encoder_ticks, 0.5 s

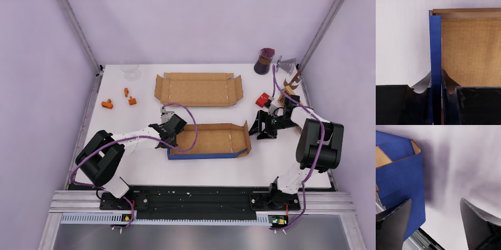R joints -12 97 55 -41 -41 -8, 286 -258 51, 24 63 -74, 6 -77 -64, 68. L joints -42 90 47 -24 -23 -39, 260 134 20, 53 3 -85, 3 -100 -2, 8. Camera -179 25 966, 49 2 -87, 1 -100 -2
1907,3147,2678,1583,1581,1956,68,1568,3070,2583,1774,1791,1601,8

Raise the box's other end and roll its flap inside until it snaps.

1909,3165,2655,1589,1530,1970,69,1568,3070,2583,1774,1791,1601,0
